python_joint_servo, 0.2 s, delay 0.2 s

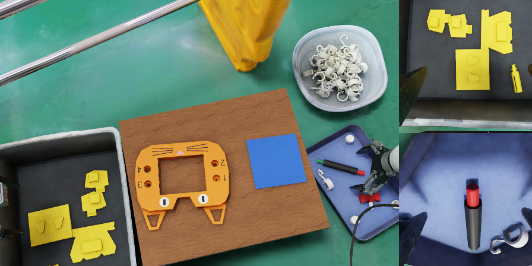R joints -62 61 39 60 145 -4 66, 355 -413 17, 19 35 -92, -87 49 0, 100. L joints 42 -24 8 -74 -7 -10 72, 388 397 208, 0 -45 -89, -100 -1 0, 101. Camera 114 61 1193, 35 -8 -94, -21 -98 0
right.servo_j([-1.090, 1.058, 0.673, 1.045, 2.539, -0.066, 1.154])
right.gripper.move(0.100)
left.servo_j([0.735, -0.414, 0.140, -1.284, -0.122, -0.166, 1.251])
left.gripper.move(0.101)

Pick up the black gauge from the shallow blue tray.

right.servo_j([-1.090, 1.061, 0.673, 1.042, 2.538, -0.072, 1.146])
right.gripper.move(0.030)
